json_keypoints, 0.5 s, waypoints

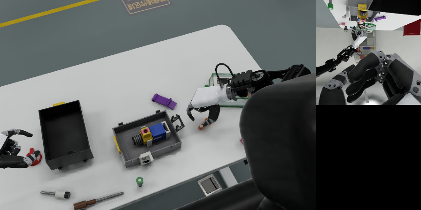R 423 -168 57, -39 52 -76, 78 63 3, 32, tips -68 111 187, -75 167 204, -73 119 151, -92 124 140, -112 129 130. L 438 321 243, 14 -95 -28, 99 15 -1, 50, tips 48 106 185, 51 189 195, 53 126 143, 74 131 135, 94 134 126. Camera -26 173 968, 51 -22 -83, -39 -92 0
{"right": {"points": [470.3, -230.6, 147.8, 403.0, -184.5, 56.1, 443.2, -151.9, 57.6], "thumb": [-67.9, 111.3, 187.0], "index": [-75.5, 167.3, 204.4], "middle": [-72.7, 119.1, 151.2], "ring": [-92.2, 123.7, 140.1], "little": [-111.8, 128.6, 130.0]}, "left": {"points": [421.5, 435.2, 275.9, 472.9, 326.2, 242.7, 403.8, 315.9, 243.1], "thumb": [48.2, 105.6, 185.0], "index": [51.3, 189.5, 194.8], "middle": [53.1, 126.2, 143.4], "ring": [74.0, 130.9, 134.9], "little": [94.4, 134.4, 126.3]}}

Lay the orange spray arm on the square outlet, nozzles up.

{"right": {"points": [468.5, -248.2, 127.8, 402.8, -196.6, 38.2, 443.2, -167.4, 39.3]}, "left": {"points": [421.8, 435.4, 276.0, 475.4, 326.7, 242.8, 401.8, 315.8, 243.2], "thumb": [48.3, 106.2, 185.0], "index": [51.4, 188.6, 194.9]}}
